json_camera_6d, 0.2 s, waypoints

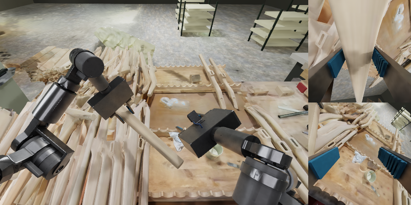R 122 73 524, -20 -3 98, 81 -56 15, 74. L -118 56 627, 28 60 75, 68 -68 28, 48. Base. Camera 718, 1 -75 -66
{"right": {"position": [0.122, 0.073, 0.524], "rotation": [-0.547, -0.826, -0.137, 0.813, -0.563, 0.149], "gripper": 0.074}, "left": {"position": [-0.118, 0.056, 0.627], "rotation": [-0.678, -0.429, 0.597, 0.678, -0.678, 0.283], "gripper": 0.048}, "base": [0.000, 0.000, 0.000]}

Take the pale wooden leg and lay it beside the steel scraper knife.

{"right": {"position": [0.077, 0.069, 0.516], "rotation": [-0.667, -0.722, -0.184, 0.685, -0.691, 0.232], "gripper": 0.074}, "left": {"position": [-0.074, 0.066, 0.633], "rotation": [-0.701, -0.399, 0.591, 0.644, -0.710, 0.284], "gripper": 0.004}, "base": [0.000, 0.000, 0.000]}
